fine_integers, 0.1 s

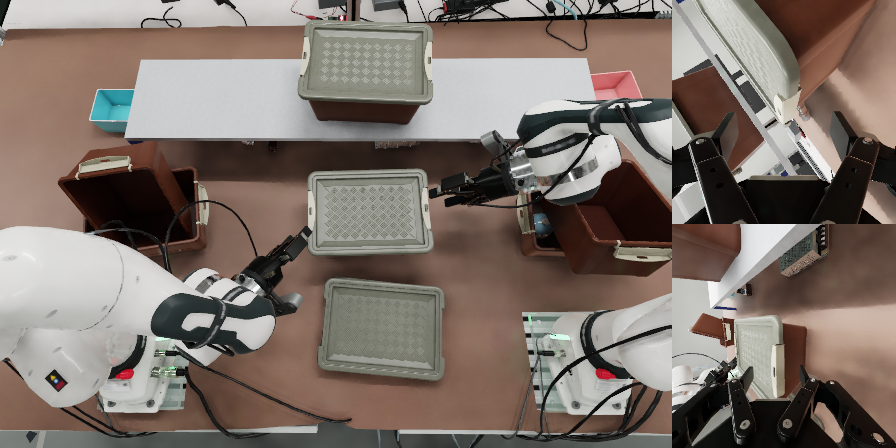R 320 -191 149, -1 77 -64, 1 -64 -77, 75. L 237 137 145, 77 -51 -38, -1 58 -81, 76. Camera -43 32 1036, 32 2 -95, 0 -100 -3
31974,-19126,14929,-22700,-173,64,7549,23723,13721,14543,-5108,20580,-10487,7638

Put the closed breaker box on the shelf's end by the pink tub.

31947,-19093,14947,-22688,-172,92,7606,23830,13667,14585,-5109,20594,-10461,7626
